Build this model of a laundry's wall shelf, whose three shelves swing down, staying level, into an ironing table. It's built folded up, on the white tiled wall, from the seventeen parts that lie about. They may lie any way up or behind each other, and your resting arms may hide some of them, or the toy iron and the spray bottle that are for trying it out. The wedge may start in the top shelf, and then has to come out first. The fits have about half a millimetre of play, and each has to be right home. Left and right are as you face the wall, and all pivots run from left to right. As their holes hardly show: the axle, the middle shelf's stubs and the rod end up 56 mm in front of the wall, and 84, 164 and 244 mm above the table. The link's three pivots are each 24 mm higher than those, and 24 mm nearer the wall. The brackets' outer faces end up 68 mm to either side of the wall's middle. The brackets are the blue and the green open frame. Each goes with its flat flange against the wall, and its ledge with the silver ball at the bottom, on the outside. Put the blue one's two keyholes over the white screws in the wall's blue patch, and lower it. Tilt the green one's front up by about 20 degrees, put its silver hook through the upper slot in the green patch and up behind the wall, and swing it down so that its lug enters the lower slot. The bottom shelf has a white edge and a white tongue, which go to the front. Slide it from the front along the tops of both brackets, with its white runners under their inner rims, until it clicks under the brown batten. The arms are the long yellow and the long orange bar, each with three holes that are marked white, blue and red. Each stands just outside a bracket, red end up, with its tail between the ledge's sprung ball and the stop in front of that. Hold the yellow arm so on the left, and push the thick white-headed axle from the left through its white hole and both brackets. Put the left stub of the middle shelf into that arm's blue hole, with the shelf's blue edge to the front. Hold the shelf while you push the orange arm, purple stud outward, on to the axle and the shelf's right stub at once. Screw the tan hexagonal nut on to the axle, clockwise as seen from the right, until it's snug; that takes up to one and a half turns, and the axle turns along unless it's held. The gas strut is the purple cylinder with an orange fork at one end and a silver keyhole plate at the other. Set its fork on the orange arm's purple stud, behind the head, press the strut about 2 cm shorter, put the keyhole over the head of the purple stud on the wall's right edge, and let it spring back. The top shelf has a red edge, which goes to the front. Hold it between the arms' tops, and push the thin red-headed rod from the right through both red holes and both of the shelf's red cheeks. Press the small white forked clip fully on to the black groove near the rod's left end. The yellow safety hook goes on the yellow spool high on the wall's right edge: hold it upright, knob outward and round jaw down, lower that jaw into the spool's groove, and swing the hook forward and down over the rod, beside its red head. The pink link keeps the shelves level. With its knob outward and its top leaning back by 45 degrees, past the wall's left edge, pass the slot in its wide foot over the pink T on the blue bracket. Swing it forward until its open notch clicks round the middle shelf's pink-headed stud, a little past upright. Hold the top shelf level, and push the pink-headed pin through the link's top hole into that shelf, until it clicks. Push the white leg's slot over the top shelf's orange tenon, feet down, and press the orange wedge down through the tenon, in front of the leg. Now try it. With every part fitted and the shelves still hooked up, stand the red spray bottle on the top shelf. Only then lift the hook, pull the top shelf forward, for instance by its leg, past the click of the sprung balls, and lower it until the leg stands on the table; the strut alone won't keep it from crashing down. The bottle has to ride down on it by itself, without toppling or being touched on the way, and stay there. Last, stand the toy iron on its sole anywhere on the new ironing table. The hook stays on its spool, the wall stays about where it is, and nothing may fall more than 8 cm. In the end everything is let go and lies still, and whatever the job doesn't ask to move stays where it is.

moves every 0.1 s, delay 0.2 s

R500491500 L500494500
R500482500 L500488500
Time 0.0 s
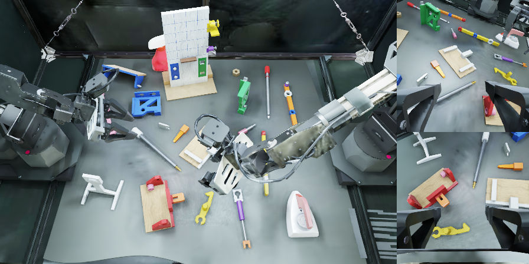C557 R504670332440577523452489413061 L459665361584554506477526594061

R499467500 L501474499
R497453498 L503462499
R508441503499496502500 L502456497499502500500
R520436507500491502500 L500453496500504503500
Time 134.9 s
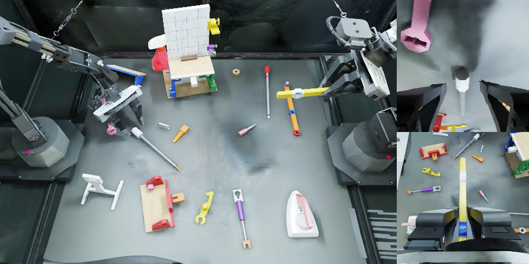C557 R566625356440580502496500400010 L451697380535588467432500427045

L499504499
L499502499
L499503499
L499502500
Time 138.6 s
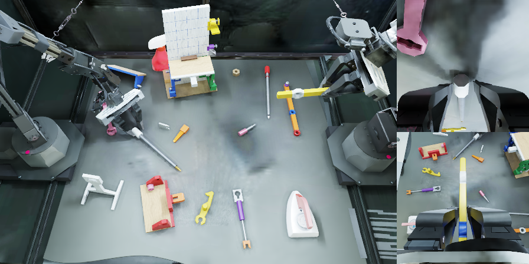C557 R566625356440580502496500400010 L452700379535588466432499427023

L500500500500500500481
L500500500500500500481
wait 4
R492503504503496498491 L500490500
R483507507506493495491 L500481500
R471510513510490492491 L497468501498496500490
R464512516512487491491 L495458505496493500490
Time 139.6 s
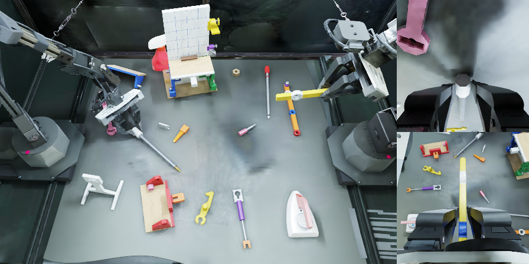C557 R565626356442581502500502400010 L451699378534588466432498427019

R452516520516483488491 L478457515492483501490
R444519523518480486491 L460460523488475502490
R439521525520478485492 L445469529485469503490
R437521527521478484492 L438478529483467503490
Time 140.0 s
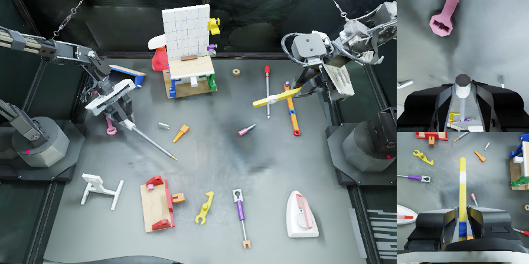C557 R554631360452588505518515403009 L448688378535586463438492422019

R437521528521478484492 L438487529481467504490
R438520527521477484492 L440492529481467504490
R439519527521477485492 L451497529481468504490
R439518526522477485492 L462500532483469504490
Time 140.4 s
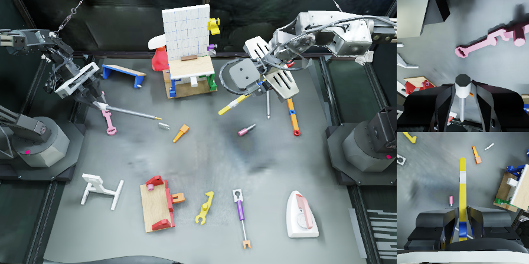C557 R529642371472594517554530422009 L425679390547580462476470407019

R440517526522476485492 L486504527486475503490
R441515526522476485492 L504505522490481502490
R443514528522476485492 L515505516495489501490
R444512529522477486492 L518504512498495500490
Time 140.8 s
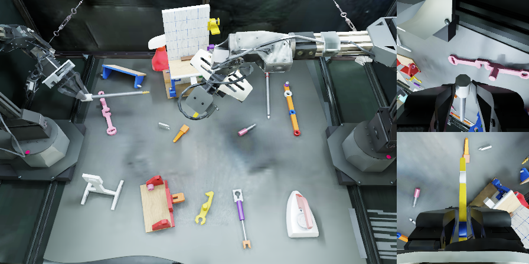C557 R508653381485593534581531451009 L415680399556575465510451413019

R446510531522477486492 L513501508
R449509532522477486492 L506499507
R456506533521478487492 L501498506
R462504534520479488492 L500498506
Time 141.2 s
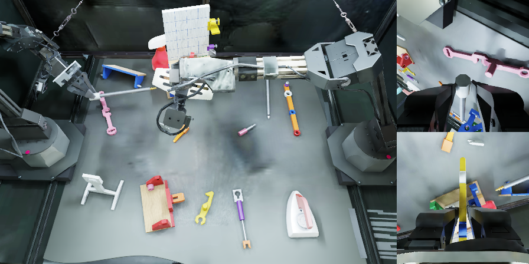C557 R488663391491585552597519486009 L420682401558574465514449415019

R475498535516484491492 L500498505
R485495535513488494492 L500498505
R494490535508495499492 L500499504
R497488532504499501492 L500499503
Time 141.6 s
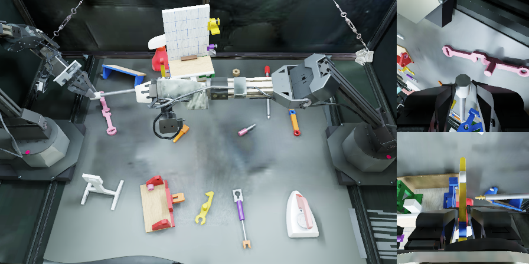C557 R475671400489575566599501515009 L420682402558574465515449415019

R500484522502501502492
R501482514502501503492
R501480507501500503492
R502480506501501503491
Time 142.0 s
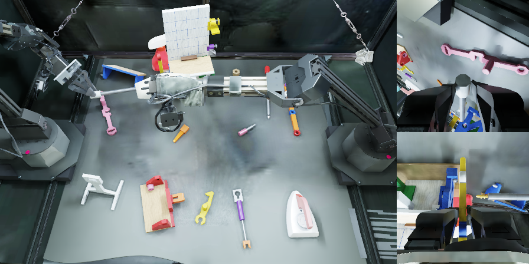C557 R474674408489572568598498518009 L420681403558574466516449416019

R503481505
R502480505
R502481505
R501481504
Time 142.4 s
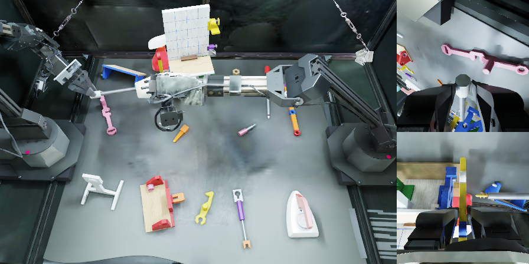C557 R474673409488572568598498518009 L420681403558574466516449416019

R501485504
R501492503
R500496502
R500498500
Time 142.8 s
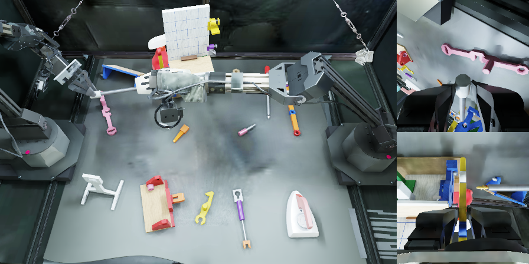C557 R474670409488571569598500518010 L420681403558574466516449416019

hold
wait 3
R499501504 L501501502498499500490
R498502508499501499491 L502501505497499500490
R498502508 L502501504
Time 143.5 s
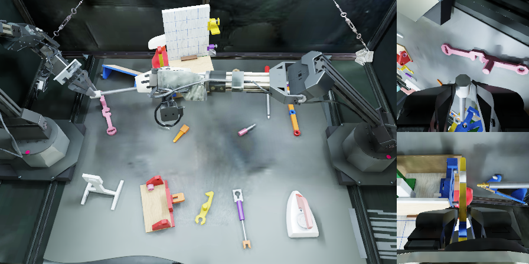C557 R474669410487571569598500518010 L420681403558574466516448416019

R500509510 L504500503
R500517509498501497491 L507500502
R500518508498501497491 L509500501
R500518506498501497491 L506500501
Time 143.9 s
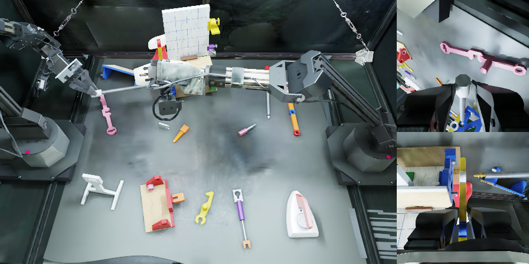C557 R474665412487571569599502517010 L421682404559573465517446417019

R501517507499501497491 L503500500
R501518508499500497491
R501517507499500497491
R501517505499500497491
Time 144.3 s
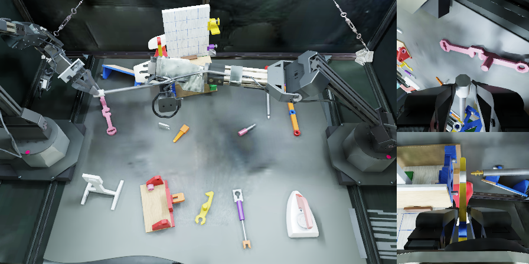C557 R474666415487572568599502516010 L422682404559573465517446417019

R501517503500500497491
R500518500
R500517499500500497491
R501517500499500497491
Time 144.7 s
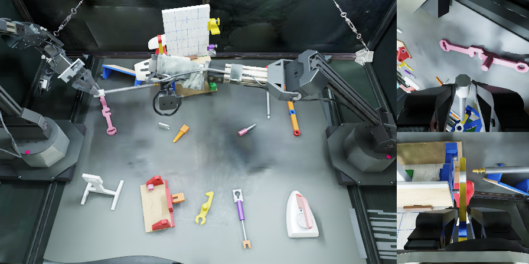C557 R474666416487572568599502516010 L423682404559573465517446417019

R501513500
R500509499
R500506500
R501504501
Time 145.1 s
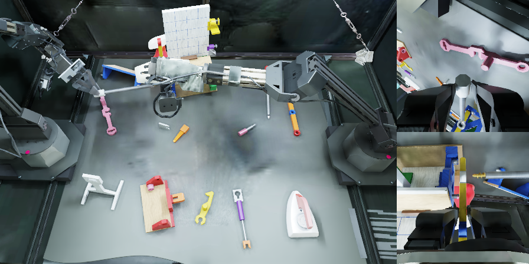C557 R474669416488573568599501516010 L423682404559573465517446417019

hold
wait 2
R503499501501500500491 L502500501
R505499502502499500491 L505500501
R506496502 L506499502
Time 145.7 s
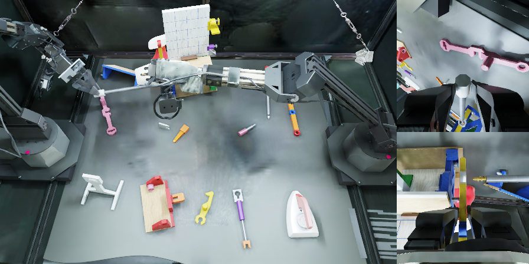C557 R474670416489573567599500516010 L423682404559573465517446417019

R506488502 L507500502
R508487503 L506500502
R510488503 L506500503
R508489503 L507500502
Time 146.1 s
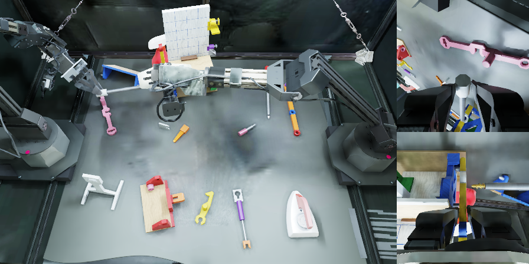C557 R475673416488572568598499518010 L425682404559573465517446417019

R500500500500500500491 L500500500
R500500500 L500500500
hold
hold
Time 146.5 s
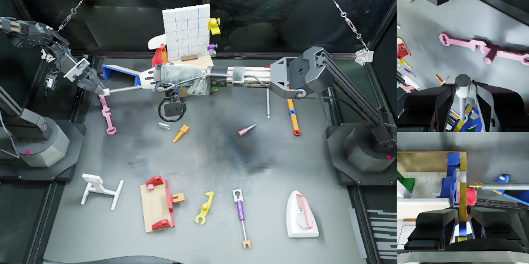C557 R476672416488572568598499518009 L427682405558573464516446417019

R500497501
R500495501
R499493502
R499491503501500501491
R499491504
R499490504
R499491504
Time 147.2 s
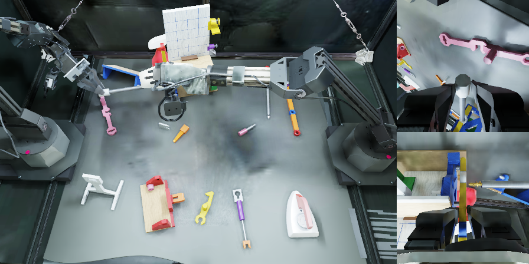C557 R476672416488573568598499519009 L427682405558573464516446417019

R499492504
R498493502
R498494501
R498495501
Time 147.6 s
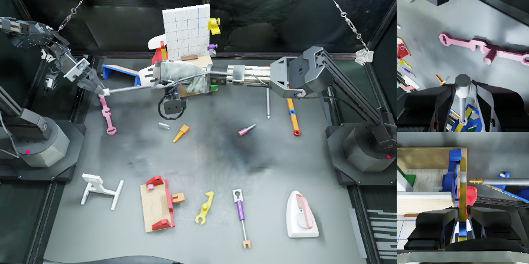C557 R476671416488572568598499518010 L426682405558573464517446417019

R499496501
R499497500
R499498500
R499498500
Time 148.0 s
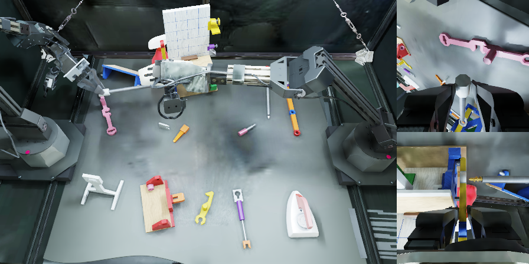C557 R476670416488572568598500518010 L426682405559573464517446417019

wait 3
R501500500
R502500500500499500491
R503499500
R505498501500499500491
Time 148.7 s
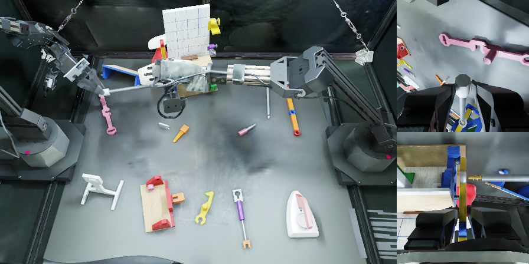C557 R476670417487572568598500519010 L426682405559573464517446417019

R504494501
R504493501
R504492502
R504492502
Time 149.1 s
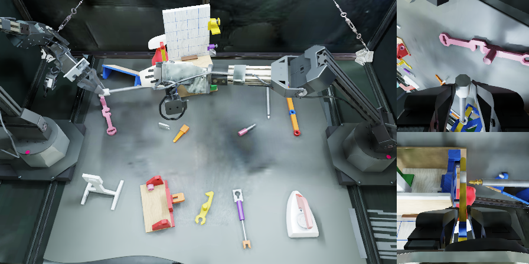C557 R476671416486572568598499521010 L426682405559573464517446417019

R503493502
R503493502
R503494502
R502495501
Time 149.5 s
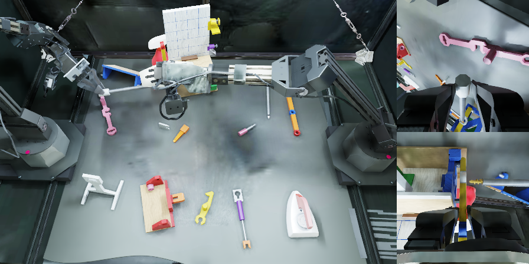C557 R476671416486572568598499521010 L426682405559573465517446417019

R500498500
hold
hold
hold
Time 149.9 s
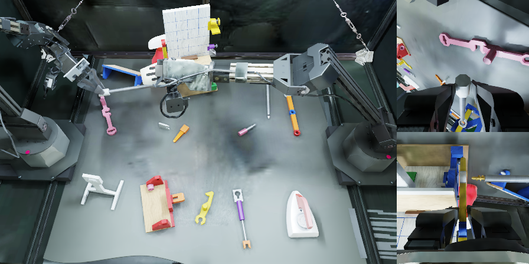C557 R477669417487572568598499520010 L426682405559573465517446417019

R501500499 L501500500
R502501499 L502500500
R503501499 L503500500500499500490
R503502499 L504500500
R502502499 L505500499
L505500498499499499490
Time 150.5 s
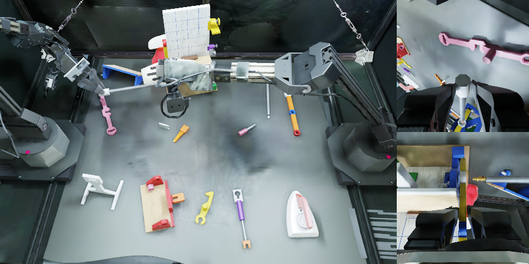C557 R478669417487572568598500520010 L427682405559573465517447417019

L505501497
L503501497
L502501496
L502502496
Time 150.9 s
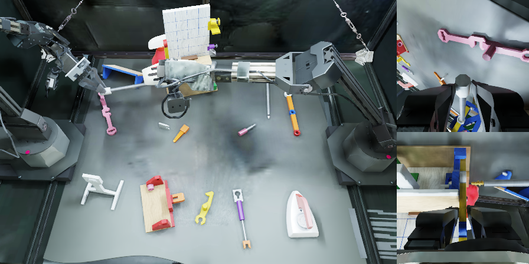C557 R478670417487572568598500520010 L428681406560572466518447417019

L502502496
L502501496
L501501497
hold
hold
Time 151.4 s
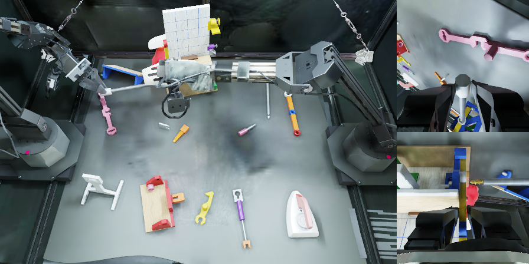C557 R478670417487572568598500520010 L428681405560572466517446417019

hold
L502501500
L503501501
L504501501
L505500501
L506500502
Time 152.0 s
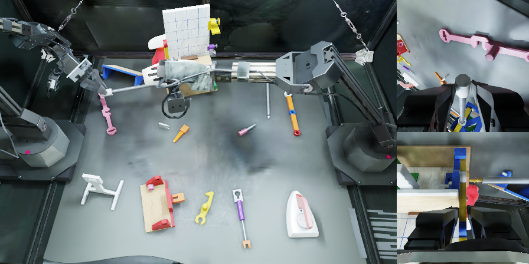C557 R478670417487572568598500520010 L429682405560572465518446418019

L506500502
L506500503
L506499504
L504499504
